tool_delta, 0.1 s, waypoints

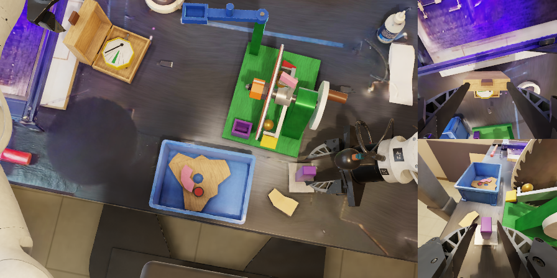R 194 988 171, -71 70 1, 0 -1 100, 45. L -280 938 485, 13 99 -4, 39 -1 92, 79. Camera 1068, 0 97 23, 100 0 0

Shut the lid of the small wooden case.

R500501499500500500501 L500500504500500500501
